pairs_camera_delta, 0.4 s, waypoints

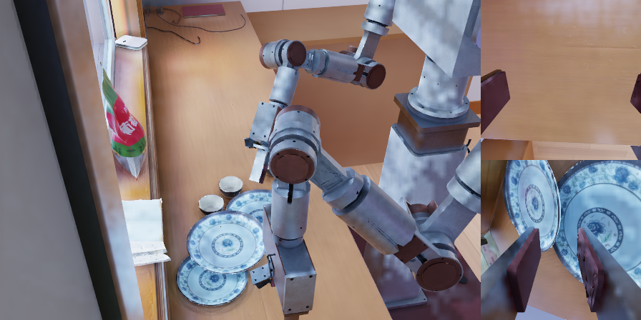R 40 38 1179, -29 96 -5, 31 14 94, 25. L 73 238 861, 1 79 61, -17 -60 78, 84. Camera 867, 0 -79 -62

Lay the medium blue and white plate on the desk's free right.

R: position x=-34 y=+85 z=+2 rotation rx=+0.5 ry=-0.5 rz=+0.6 grip=-1 | L: position x=+0 y=+0 z=-2 rotation rx=+0.0 ry=-0.1 rz=+0.0
